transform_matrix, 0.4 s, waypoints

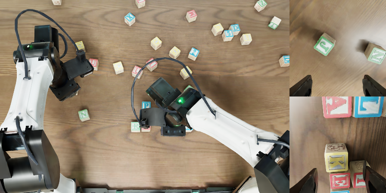R 228 -36 64, 6 6 -100, 100 -1 6, 49. L 329 275 120, 8 -3 -100, -80 -59 -5, 55. Camera 35 63 900, 32 -3 -95, -1 -100 3
right matrix: 0.006 0.998 0.056 0.228 0.998 -0.009 0.058 -0.036 0.058 0.055 -0.997 0.064; gripper: 0.049
left matrix: 0.590 -0.803 0.082 0.329 -0.804 -0.594 -0.035 0.275 0.077 -0.045 -0.996 0.120; gripper: 0.055

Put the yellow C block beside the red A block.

right matrix: 0.490 0.868 0.085 0.337 0.867 -0.495 0.056 -0.057 0.091 0.046 -0.995 0.099; gripper: 0.050
left matrix: 0.460 -0.883 0.094 0.406 -0.886 -0.464 -0.021 0.201 0.062 -0.073 -0.995 0.111
